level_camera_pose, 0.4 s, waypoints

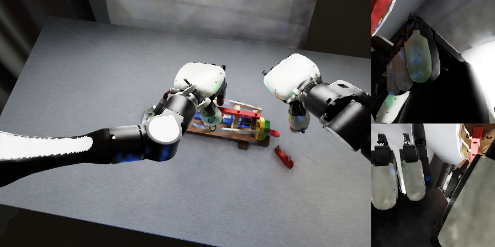R 230 605 311, -19 98 -5, 32 1 -95, 89, tips 35 133 69, 38 18 82, 24 77 -1, 40 74 -13, 55 71 -26. L 81 611 308, 65 76 -5, 17 -8 98, 16, tips 21 -92 81, 23 -54 85, 15 -74 14, 32 -73 3, 49 -72 -7. Camera 750, 0 92 40, 100 0 0
R557651328481598495532501405089t500500500i500500500m500500500r500500500l500500500 L520653327565576495517492598016t500500500i500500500m500500500r500500500l500500500

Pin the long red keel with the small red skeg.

R557649325502599514562510422087t500499500i500501500 L501646331553585503519485597050t499490502i499509503
